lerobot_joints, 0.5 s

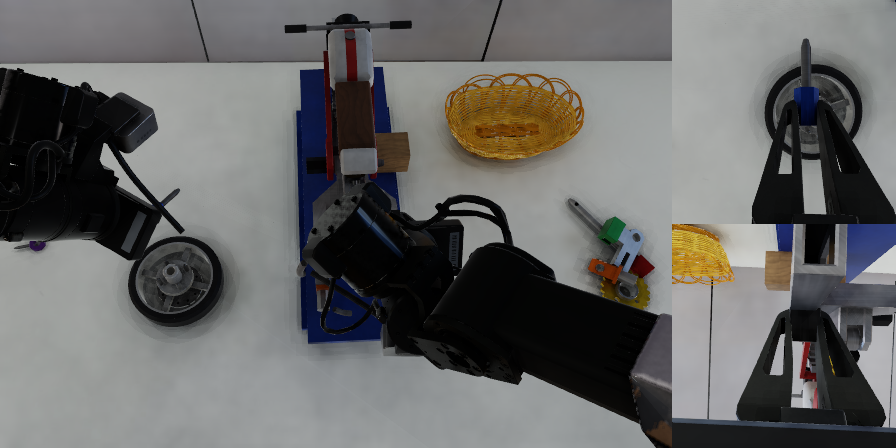R joints 55 110 -81 26 -35 -140, 316 -39 136, 75 5 -66, -7 100 0, 16. L joints -17 96 -76 40 -7 11, 319 211 138, 41 -27 -87, -50 -86 3, 14. Camera 37 12 684, 45 1 -89, 2 -100 0
{"right_j1.pos": 55.4, "right_j2.pos": 110.3, "right_j3.pos": -81.4, "right_j4.pos": 26.0, "right_j5.pos": -34.8, "right_j6.pos": -139.8, "right_grip.pos": 17, "left_j1.pos": -17.4, "left_j2.pos": 96.2, "left_j3.pos": -75.5, "left_j4.pos": 40.3, "left_j5.pos": -7.4, "left_j6.pos": 10.7, "left_grip.pos": 14}

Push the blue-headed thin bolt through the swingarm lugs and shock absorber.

{"right_j1.pos": 55.4, "right_j2.pos": 110.3, "right_j3.pos": -81.4, "right_j4.pos": 26.0, "right_j5.pos": -34.8, "right_j6.pos": -139.8, "right_grip.pos": 0, "left_j1.pos": -21.7, "left_j2.pos": 108.6, "left_j3.pos": -95.0, "left_j4.pos": 48.1, "left_j5.pos": -26.3, "left_j6.pos": 37.1, "left_grip.pos": 9}
